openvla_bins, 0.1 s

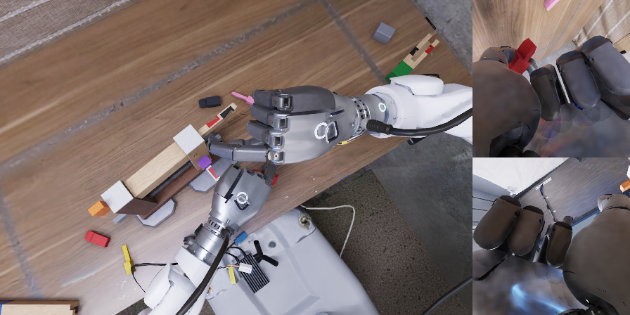R -16 -23 426, -89 7 45, 45 8 89, 42, tips -25 -138 238, -22 -185 237, -4 -138 138, 19 -142 130, 32 -145 124. L 58 37 642, 20 -31 93, 25 -90 -36, 16, tips -45 154 226, -44 176 227, -18 138 131, 4 142 127, 22 145 123. Camera 768, 0 -21 -98

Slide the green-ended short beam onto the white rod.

128 128 128 128 128 128 121 128 128 128 128 128 128 128 128 128 128 128 128 128 128 128 129 128 128 128 128 128 0 128 128 128 128 128 128 128 128 128 128 128 128 128 128 128
